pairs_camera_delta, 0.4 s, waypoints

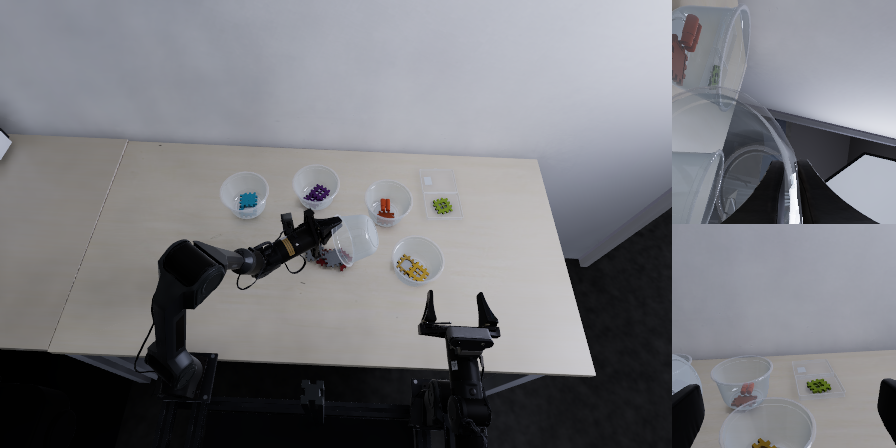R 254 158 849, 3 -87 50, 100 6 3, 100. L 0 -3 1019, 84 -44 33, -7 -69 -72, 7. Camera 1052, 2 -50 -87

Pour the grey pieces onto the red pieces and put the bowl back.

R: position x=+0 y=+0 z=+0 | L: position x=-1 y=+3 z=+1 rotation rx=-0.2 ry=+0.7 rz=-0.2 grip=-4
